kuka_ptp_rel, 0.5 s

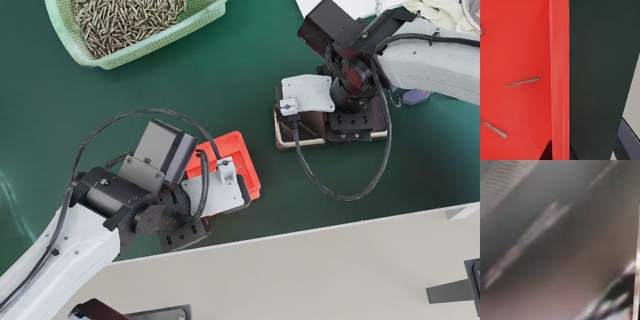R joints 37 111 72 -42 -11 -49, 284 -58 21, 1 24 -97, 100 -7 -1, 73. L joints -36 70 40 -48 7 42, 165 162 59, 9 -22 -97, -98 -20 -5, 3. Camera -3 20 839, 29 9 -95, -14 -98 -13

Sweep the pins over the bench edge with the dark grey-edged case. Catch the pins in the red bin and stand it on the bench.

R: PTP_REL {A1 -0.16, A2 -0.02, A3 -0.01, A4 0.05, A5 0.02, A6 -0.48}
R: GRIP(98.2)
L: PTP_REL {A1 0.02, A2 0.00, A3 0.00, A4 0.00, A5 -0.15, A6 -0.11}
L: GRIP(36.4)
